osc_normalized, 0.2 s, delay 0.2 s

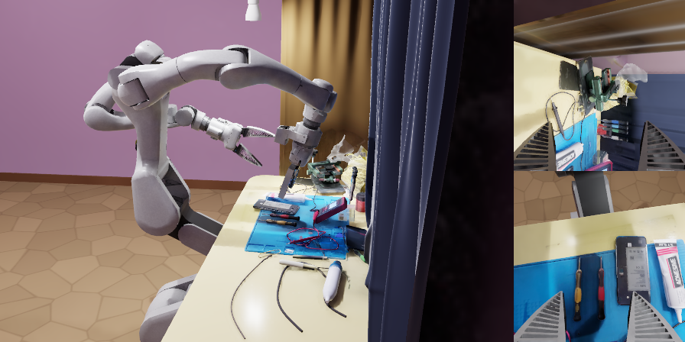R 454 -55 112, -30 8 -95, 24 97 0, 89. L 360 250 148, 92 -3 -38, 38 -1 93, 119. Camera 530 -1766 802, -10 93 -34, 99 10 0

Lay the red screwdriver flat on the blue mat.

done
